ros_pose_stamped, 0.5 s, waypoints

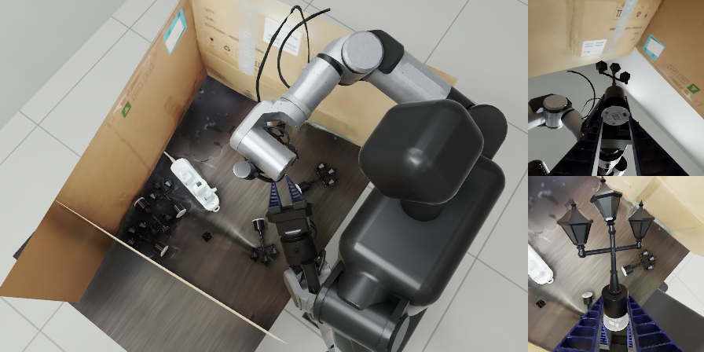R 321 -2 268, 9 -31 -95, -69 -70 16, 32. L 287 27 247, 71 -54 45, 69 66 -30, 35. Camera 130 318 1344, 17 -24 -96, -81 -59 0
right_pose: {position: {x: 0.3207, y: -0.0017, z: 0.2679}, orientation: {x: 0.918, y: -0.362, z: 0.099, w: 0.128}}
right_gripper: {position: 0.0317}
left_pose: {position: {x: 0.2871, y: 0.0269, z: 0.2475}, orientation: {x: 0.081, y: 0.518, z: -0.407, w: 0.749}}
left_gripper: {position: 0.0352}

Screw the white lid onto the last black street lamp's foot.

right_pose: {position: {x: 0.3213, y: -0.0022, z: 0.2684}, orientation: {x: 0.918, y: -0.363, z: 0.100, w: 0.127}}
right_gripper: {position: 0.0000}
left_pose: {position: {x: 0.2986, y: 0.0149, z: 0.2526}, orientation: {x: 0.081, y: 0.516, z: -0.406, w: 0.750}}
left_gripper: {position: 0.0248}
